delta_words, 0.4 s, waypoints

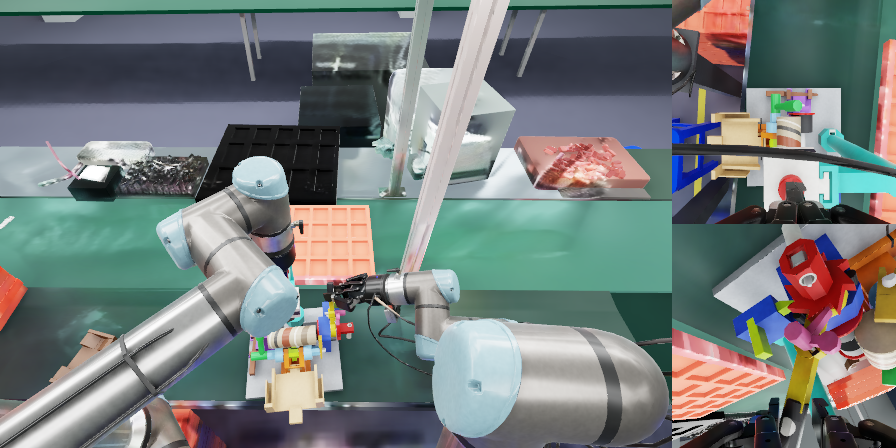R -14 818 511, -86 46 23, -40 -31 -86, 30. L -111 645 407, 0 100 0, -9 0 100, 1. Camera 974, 0 73 68, 100 0 0

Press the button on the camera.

R left 3 down 20 away 23 tipnear 9 cw 7 tipleft 3 close 1
